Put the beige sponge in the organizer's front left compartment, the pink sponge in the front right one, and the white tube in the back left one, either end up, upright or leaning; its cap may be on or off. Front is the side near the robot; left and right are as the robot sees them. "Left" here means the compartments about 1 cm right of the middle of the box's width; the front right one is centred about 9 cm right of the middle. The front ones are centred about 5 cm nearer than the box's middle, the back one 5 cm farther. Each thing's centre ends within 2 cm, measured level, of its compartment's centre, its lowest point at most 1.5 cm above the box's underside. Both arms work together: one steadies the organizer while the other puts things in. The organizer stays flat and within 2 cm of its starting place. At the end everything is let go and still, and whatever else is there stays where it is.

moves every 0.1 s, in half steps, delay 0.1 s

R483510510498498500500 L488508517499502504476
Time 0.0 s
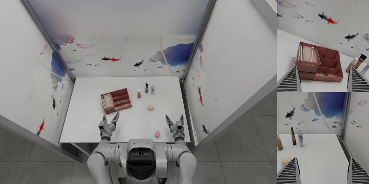C558 R565801386501536593600500499119e542761225 L437798388503533594594466509119e448762224

R467520522 L475514533499506508476
R442532539494494499488 L471516549499508508463e429574545
R425542548492492501488 L472514555501508510476e414570551
R413544559492492501486 L470518557500510512463
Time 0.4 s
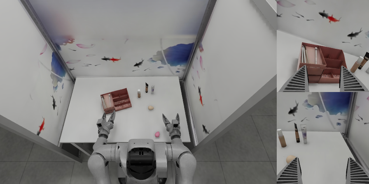C558 R554808392497541591600500503106e543769230 L430802395504535594596473506066e440772231

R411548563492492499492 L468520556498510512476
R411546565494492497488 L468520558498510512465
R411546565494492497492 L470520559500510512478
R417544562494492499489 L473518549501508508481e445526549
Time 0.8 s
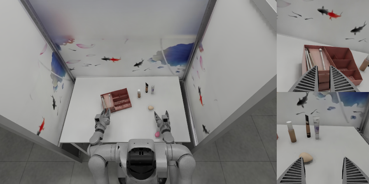C558 R535819403492546588600500509089e543783243 L423808405507537593598481500015e428782242

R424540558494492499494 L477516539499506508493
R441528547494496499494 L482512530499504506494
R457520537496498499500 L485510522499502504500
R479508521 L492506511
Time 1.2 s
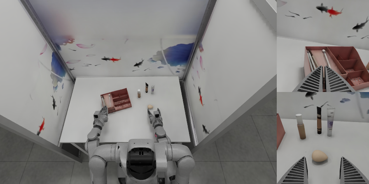C558 R522826412489550586599500512079e540790255 L419811411508537592599485498002e421785248

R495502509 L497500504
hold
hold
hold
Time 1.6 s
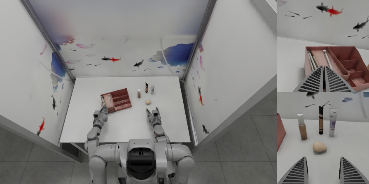C558 R521826413489550586599500513079e539791257 L419811412508537592599485497002e421785249

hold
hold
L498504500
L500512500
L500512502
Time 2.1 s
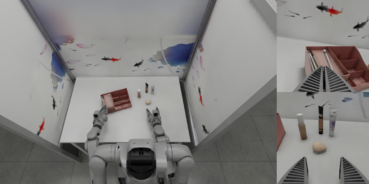C558 R521826413489550586599500512079e539791257 L419812412508538592599486498002e421785249

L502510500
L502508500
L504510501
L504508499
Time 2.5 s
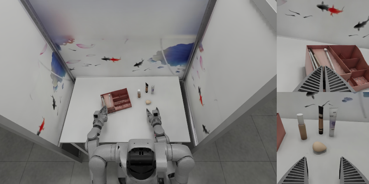C558 R521826413489550586599500513079e539791257 L419813412508537593599486497002e421785249

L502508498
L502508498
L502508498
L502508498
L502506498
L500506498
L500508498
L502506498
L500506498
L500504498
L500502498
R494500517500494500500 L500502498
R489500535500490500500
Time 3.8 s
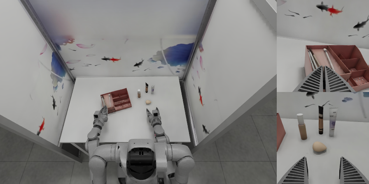C558 R521826414488550586599500514079e540793260 L419813412508537593599486497002e421785249

R486500557500488500500
R483498568502484500500
R486494563502486500500
R489494553502488500500
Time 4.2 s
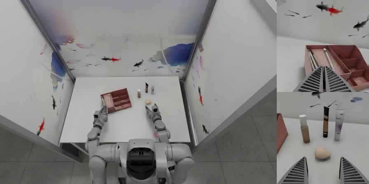C558 R518827425480550584597500523079e542797271 L419813412508537593599486497002e421785249

R492496529500494500500
R498498512
L500500498
hold
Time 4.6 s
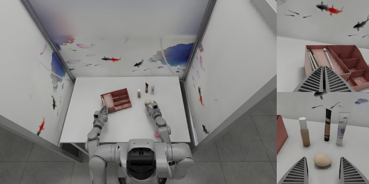C558 R517827429478550584597500525079e543799277 L419813412508537592599486497002e421785249

hold
hold
hold
R493520521 L498500500
R488540541
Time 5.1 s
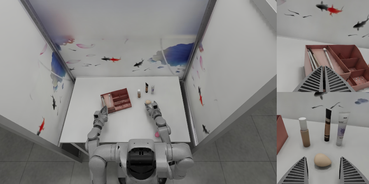C558 R517829430478551583597500525079e543800278 L419813412508537592599486497002e421785249

R488534541
R496530532
R499534526
R502522516502500500494
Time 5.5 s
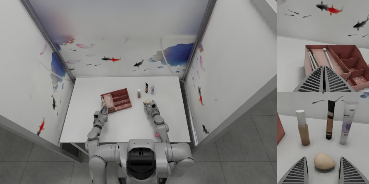C558 R514837436478551583597500526079e542800282 L419813412508537592599486497002e421785249

R503504508502500500494
R505496505502500500488
R506496503500500500488
R504498503500500500488
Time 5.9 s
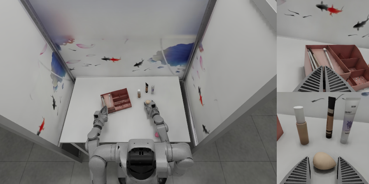C558 R514837437478550583597500526061e542800283 L419813412508537592599486497002e421785249

R504498501500500502488
R502498500500500502488
R500498500500500500488
R500498500500500500488
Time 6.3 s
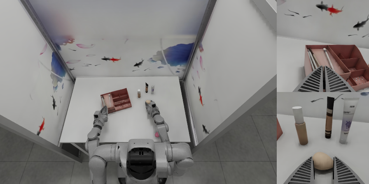C558 R515837437478550583597500526044e542800283 L419813412508537592599486497002e421785249

R500500500500500500488
R500500500500500500494
R500502500500500500494
R500486500502500500494
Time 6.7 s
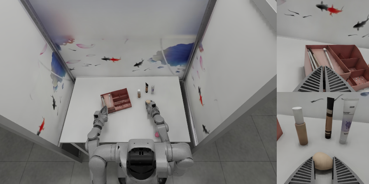C558 R515836437478550584597500526043e542800283 L419813412508537592599486497002e421785249

R500470500504500501504
R500454498508500501500
R498444498508500501500
R498464498
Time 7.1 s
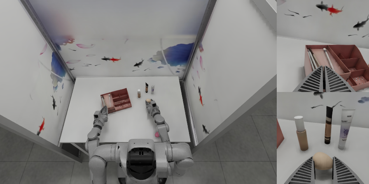C558 R515828437477546586597500526043e542800282 L419813412508537592599486497002e421785249

R498490498
R500502498
R500502500
R473486494503496504500
R447472489505492507500
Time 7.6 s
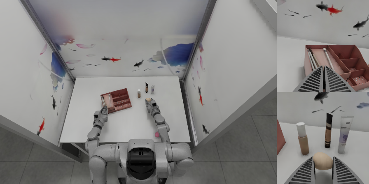C558 R512825436475544586596501527041e542800281 L419813412508537592599486497002e421785249

R433462485507490509500
R459474492505494507504
R455486492501494506500
R435492487497492508500
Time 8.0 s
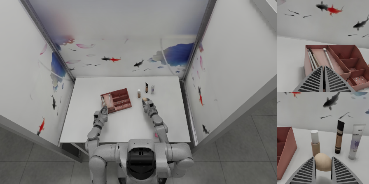C558 R503821435470541586595504531038e540799280 L419813412508537592599486497002e421785249

R423492484497490508500 L498502500
R449494491499492506500
R449496491497492506500
R433492489495490505500
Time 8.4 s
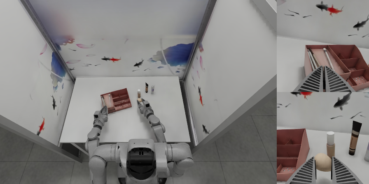C558 R491820432463541583593508537038e538799281 L419813412508537592599486497002e421785249

R421490485495490507500 L498500500
R447494491497492506500
R449496491495492505500
R435496487493490505500
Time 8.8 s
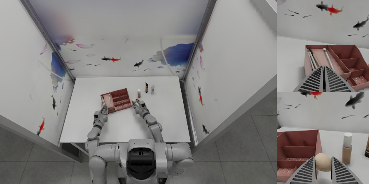C558 R477819429456543579589513543037e534798283 L419813412508537592599486497002e421785249

R421490485493490505500
R445492491496492503500
R449494491494494503500
R435496487492492503500
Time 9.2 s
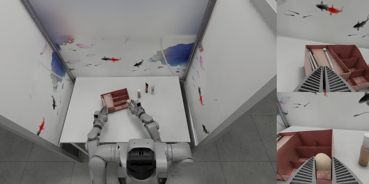C558 R467818427451545575587517547037e531797287 L419813412508537592599486497002e421785249

R423494486492490503500e481494534
R448494493494492501500e492498529
R454508496492494499500
R441520490488492498500
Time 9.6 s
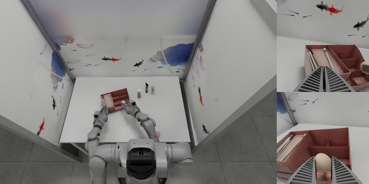C558 R455818425446548569584521551037e527796292 L419813412508537592599486497002e421785249

R433522487486492496500
R454512494490494497500
R476520499494496497500e501500526
R490532501494498497500e511506520
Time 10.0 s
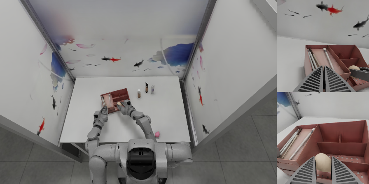C558 R445824422444555562581523553037e523794297 L419813412508537592599486497002e421785249

R500534502495500495500
R497524504
R497520504498500498500
R499516504
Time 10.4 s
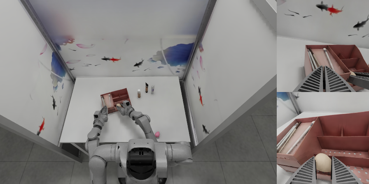C558 R444829422445557561582523553037e524795299 L419813412508537592599486497002e421785249

R501512504500502498504e517508510
R502512502e521510511
R503512504
R502512502
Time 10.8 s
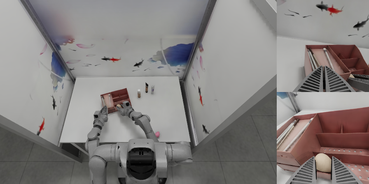C558 R445831422446558561582522552036e526796300 L419813412508537592599486497002e421785249

R498512500
R498508500
R498504498500498502519e511504508
R498502500500498502519e511504508
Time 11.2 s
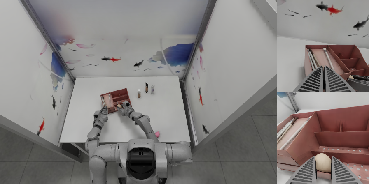C558 R444832422445557560582523553047e527796300 L419813412508537592599486497002e421785249

R503500504500502498512
R501498504
hold
hold
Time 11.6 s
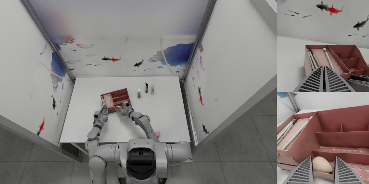C558 R444832422445557561582523552053e527796300 L419813412508537592599486497002e421785249

hold
hold
hold
hold
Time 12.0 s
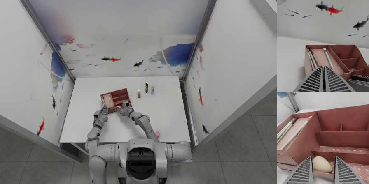C558 R445832422446558561582522552053e528797299 L419813412508537592599486497002e421785249

hold
R505482495503498504500
R509462491509498507500
R536456471511498508500
R557460451511496506500
R579480436508494501506
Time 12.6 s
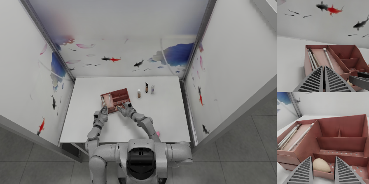C558 R450823418442550564581522555053e535799293 L419813412508537592599486497002e421785249

R592496430504494497506
R593504424503494494506
R591506421503494494500
R591506421503494494505
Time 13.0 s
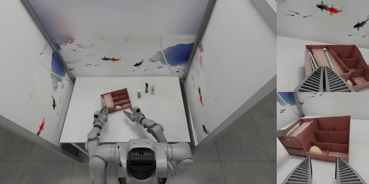C558 R469822405442550564579517559060e552800280 L419813412508537592599486497002e421785249

R589504423505494495500e604478419
R585502421503494494505e604466417
R588504419503492494500
R586502419501492494500
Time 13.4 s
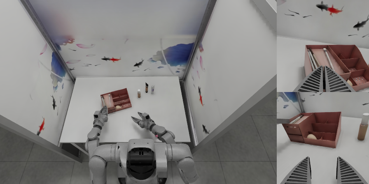C558 R488822392442550564578512562065e571794265 L419813412508537592599486497002e421785249

R582504414499492494500
R580504414499492494506
R580506412499492494506
R576506411497492494505
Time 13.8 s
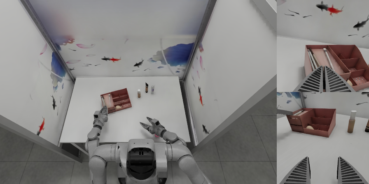C558 R507821378442552563576506565070e584779247 L419813412508537592599486497002e421785249

R577506409497492492500
R578504412497492492505
R582504414497492492500
R577510422495494493500
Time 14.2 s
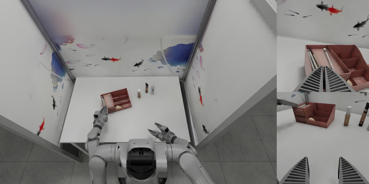C558 R524821363442556560573501569075e588758231 L419813412508537592599486497002e421785249

R570516429495496493500
R551522448493498491500
R537526465493498491500
R517514482497498496500
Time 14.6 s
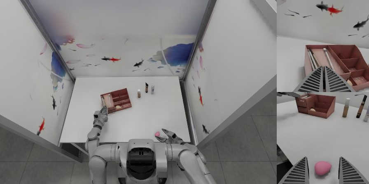C558 R535825353445561556571500570075e586746224 L419813412508537592599486497002e421785249

R507504493
hold
hold
hold
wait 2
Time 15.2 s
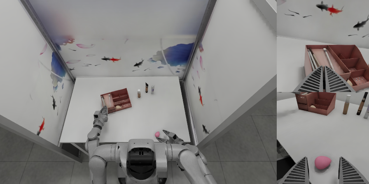C558 R536825352445562556571500570075e587746224 L419813412508537592599486497002e421785249

hold
R488524513
R474548527
R478544529
R486538526
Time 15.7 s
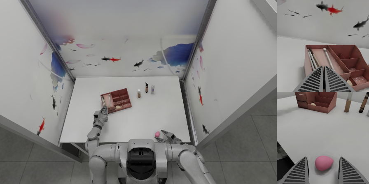C558 R532833356444562556571500570075e588751227 L419813412508537592599485497002e421785249

R487542518
R494526513500500500494
R499506508500500500494
R499500504500500500488
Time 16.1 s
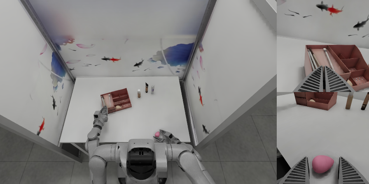C558 R531837357444562556571500571069e589755230 L419813412508537592599485497002e421785249

R498500502500500500488
R498500502500500500488
R498500500500500500488
R498500500500500500488
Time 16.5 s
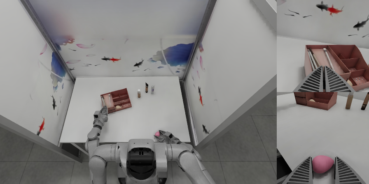C558 R531837358444562556571500571048e590756230 L419813412508537592599485497002e421785249

R498500500500500500488
R498500500500500500488
R498498500500500500488
R500498500500500500494
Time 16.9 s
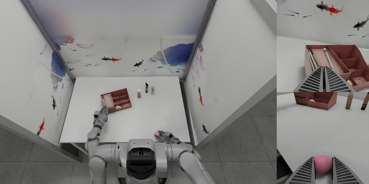C558 R531837358445562556571500571041e590755230 L419813412508537592599485497002e421785249

R500500500500500500494
R500486500502500502494
R500472500504500503504
R500450500505500505500
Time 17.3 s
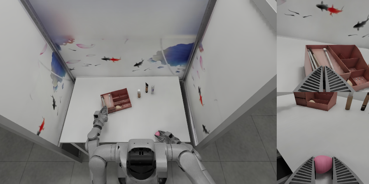C558 R531835358444561557571500570041e589754229 L419813412508537592599485497002e421785249

R498438498505500507500
R498462498503500504500
R499488496
hold
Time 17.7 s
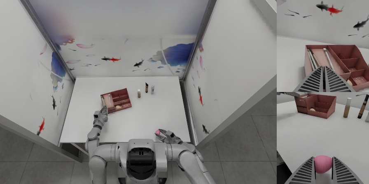C558 R531827358443558558571500570041e588752227 L419813412508537592599485497002e421785249

hold
hold
hold
hold
hold
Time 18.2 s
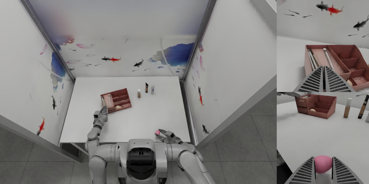C558 R531827358442558558571500570041e588753227 L419813412508537592599485497002e421785249

hold
R479498521500504500500 L500502500
R458496543502508502500
R448490558504508503500
R471492538 L500500500
R470492540502506498500
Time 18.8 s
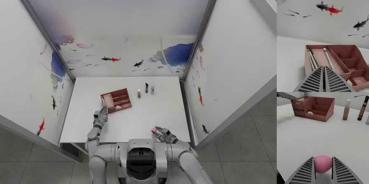C558 R523826365444556561574501567041e587761232 L419813412508537592599485497002e421785249

R457496547502508500500
R450488558504508501500
R472490541502506498500
R472490543504506499500 L500500500
